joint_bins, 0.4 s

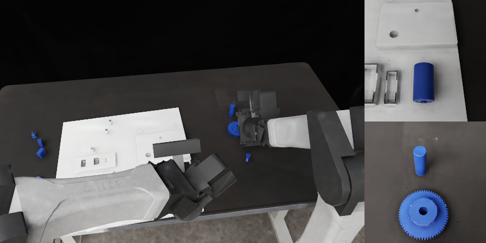R joints -1 98 49 5 0 1, 405 -254 36, 72 -1 -70, -2 -100 0, 12. L joints -66 96 65 -38 -41 -59, 217 -33 91, 71 2 -70, 2 -100 0, 51. Camera -117 0 707, 68 -9 -73, -14 -99 -1

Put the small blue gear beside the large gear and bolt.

128 128 127 128 128 128 0 128 128 128 129 129 128 176
